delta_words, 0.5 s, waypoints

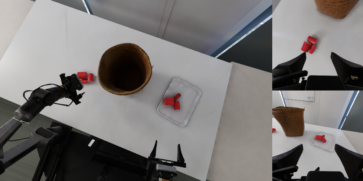R 148 682 -128, 16 28 95, 99 -9 -14, 100. L -307 725 165, 21 90 38, 45 26 -85, 79. Camera 843, 0 98 20, 100 0 0

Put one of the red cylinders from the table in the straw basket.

L right 24 down 45 away 87 tipnear 20 cw 23 tipleft 15 close 1
